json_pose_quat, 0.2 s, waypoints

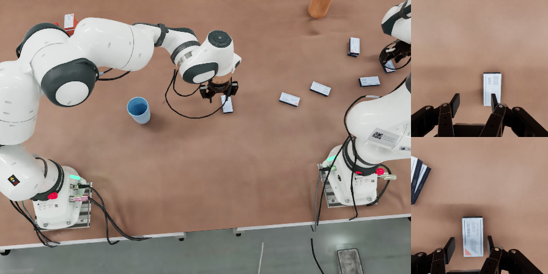R 408 -796 32, 0 0 -100, 14 -99 0, 58. L 282 -77 57, -5 -2 -100, 3 -100 1, 58. Camera -277 4 1184, 34 -2 -94, -8 -100 -1
{"right": {"position": [0.408, -0.796, 0.032], "rotation": [0.002, 0.998, 0.069, -0.001], "gripper": 0.058}, "left": {"position": [0.282, -0.077, 0.057], "rotation": [0.008, 1.000, 0.015, -0.023], "gripper": 0.058}}

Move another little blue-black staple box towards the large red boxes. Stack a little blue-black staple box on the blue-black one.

{"left": {"position": [0.286, -0.098, 0.045], "rotation": [-0.003, 1.000, 0.023, 0.000]}}
